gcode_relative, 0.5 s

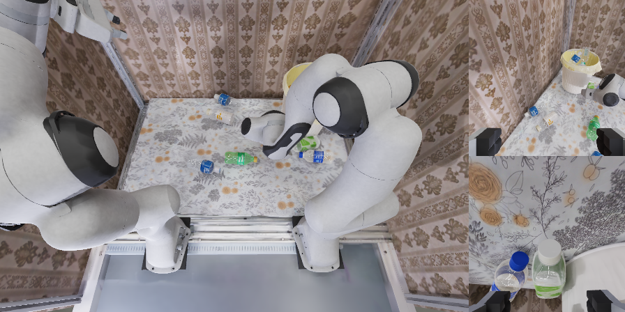R 390 -222 95, 18 -71 -68, 97 26 -2, 59. L 478 355 600, 34 -66 -66, -89 -46 1, 77. Camera -169 6 952, 49 2 -87, 0 -100 -3

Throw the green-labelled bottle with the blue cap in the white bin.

T1 G91 G1 X5.1 Y-21.6 Z-37.1 A0.1 B0.0 C-0.1 S60.1
T2 G91 G1 X0.0 Y0.0 Z0.0 A0.0 B0.0 C0.0 S77.7
